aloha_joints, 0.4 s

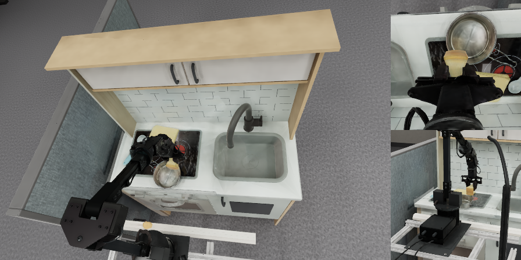R joints -2 1 35 1 46 -3, 273 -4 147, 9 0 -100, 1 100 0, 25. Camera 8 -250 828, 47 23 -85, 14 -97 -19
[-0.028, 0.021, 0.615, 0.018, 0.809, -0.044, 0.44]

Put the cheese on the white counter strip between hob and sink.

[-0.172, 0.234, 0.373, 0.029, 0.874, -0.181, 0.33]
